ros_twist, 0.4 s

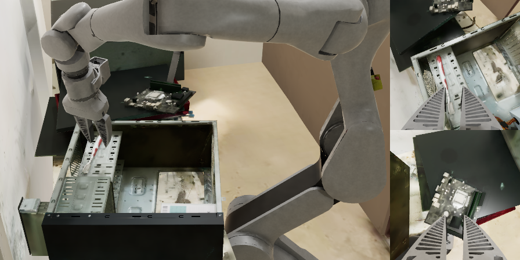R 298 -273 198, 23 4 -97, 8 -100 -2, 36. L 409 111 208, -2 -27 -96, -98 21 -4, 35. Base. Camera -9 1151 978, 13 -82 -56, -99 -16 0

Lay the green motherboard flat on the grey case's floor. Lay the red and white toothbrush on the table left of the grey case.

right_twist: {linear: {x: 0.011, y: -0.059, z: -0.011}, angular: {x: 0.03, y: -0.01, z: -0.09}}
right_gripper: {position: 0.038}
left_twist: {linear: {x: 0.043, y: -0.054, z: -0.005}, angular: {x: -0.18, y: 0.09, z: 0.28}}
left_gripper: {position: 0.036}
cmd_vel: {linear: {x: 0.000, y: 0.000}, angular: {z: 0.000}}
